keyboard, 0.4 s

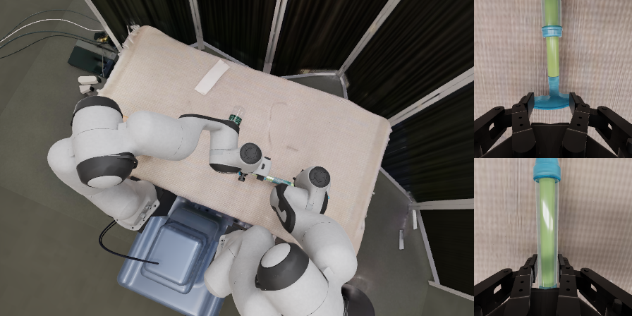R 262 1152 112, 0 100 0, -32 0 -95, 26. L 37 1124 191, -1 100 3, -35 2 -94, 50. Camera 1204, 0 98 21, 100 0 0

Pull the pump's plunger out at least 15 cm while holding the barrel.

R> x26 L> f10
